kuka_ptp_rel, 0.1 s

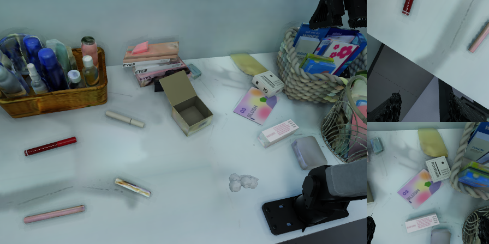R joints -14 76 99 -84 -7 -11, 277 -442 312, 50 1 -87, -1 -100 -1, 94. L joints -45 69 65 -76 -2 13, 159 252 168, 15 -10 -98, -84 -53 -8, 46. Camera -86 -8 574, 53 -24 -81, -23 -96 13

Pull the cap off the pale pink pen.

L: PTP_REL {A1 -2.78, A2 1.37, A3 -0.62, A4 1.19, A5 0.04, A6 0.20}
L: GRIP(45.6)
